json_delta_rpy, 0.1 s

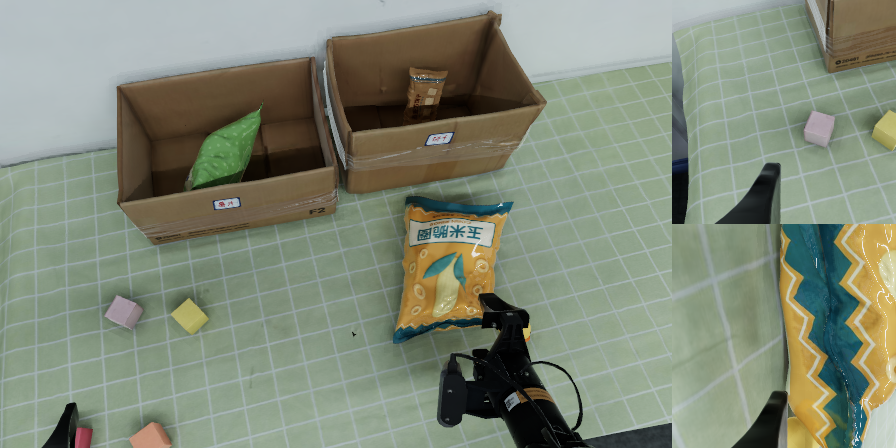R 254 -221 85, 78 -7 -62, 62 -6 78, 87. L 209 286 268, 80 -4 -60, -14 -98 -11, 89. Camera 135 4 755, 41 -7 -91, -16 -99 0

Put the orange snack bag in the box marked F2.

{"right": {"position": {"x": 4.5, "y": -0.2, "z": -8.0}, "rotation": {"roll": -0.2, "pitch": 0.4, "yaw": -0.1}}, "left": {"grip": 0.90}}
